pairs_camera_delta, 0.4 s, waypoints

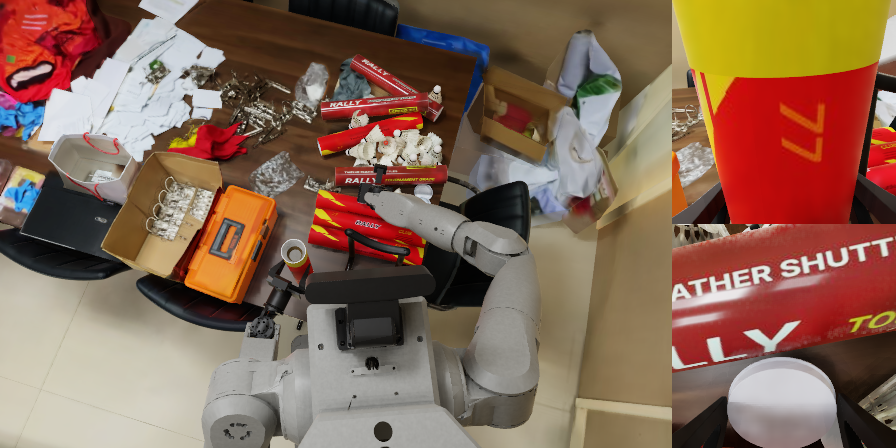R 134 -108 1642, 3 -14 99, 98 18 0, 66. L -112 113 1355, 43 -85 30, 90 41 -14, 67. Camera 1575, -1 -30 -95

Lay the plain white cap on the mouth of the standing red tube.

R: position x=+6 y=-2 z=-7 rotation rx=+4.7 ry=+0.0 rz=-2.7 grip=-10 | L: position x=-1 y=+0 z=+1 rotation rx=+0.1 ry=-0.3 rz=-0.1 grip=-7
